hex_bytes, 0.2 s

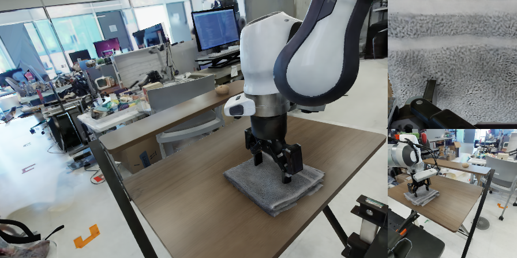R 121 348 432, 0 100 1, 44 1 -90, 88. Camera 361, -9 40 91, 98 21 0

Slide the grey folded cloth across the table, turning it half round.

A3479D7FC804805803000
